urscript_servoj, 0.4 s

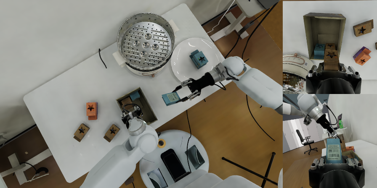R joints -47 36 -1 79 50 3 -74, 407 -147 216, 7 98 -16, 97 -10 -21, 51. L joints -10 -52 58 -115 48 -12 81, 481 76 200, 47 -2 -88, 5 100 0, 45. Camera 406 39 1059, 11 -6 -99, -52 -86 -1
servoj([-0.8131, 0.6334, -0.0204, 1.3830, 0.8793, 0.0608, -1.2976]) # right
rq_move(112) # right
servoj([-0.1768, -0.9074, 1.0174, -2.0021, 0.8353, -0.2123, 1.4119]) # left
rq_move(129) # left

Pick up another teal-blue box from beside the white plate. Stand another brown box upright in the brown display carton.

servoj([-0.8129, 0.6332, -0.0189, 1.3835, 0.8793, 0.0608, -1.2965]) # right
rq_move(123) # right
servoj([-0.1313, -0.9220, 1.0550, -1.9582, 0.9073, -0.1978, 1.3605]) # left
rq_move(139) # left
